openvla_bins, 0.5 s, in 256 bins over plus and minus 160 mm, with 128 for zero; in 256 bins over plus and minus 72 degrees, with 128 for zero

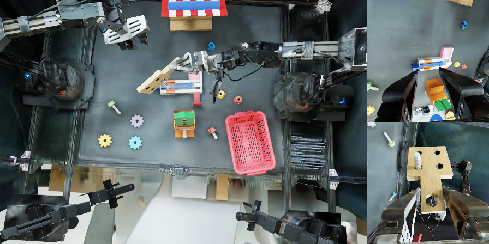R -28 -171 812, -95 17 24, -23 6 -97, 38. L -145 -266 902, 36 8 93, 91 -24 -33, 34. Camera 1048, 0 -18 -98

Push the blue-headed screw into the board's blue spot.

128 128 128 128 128 128 89 62 74 193 156 106 169 170
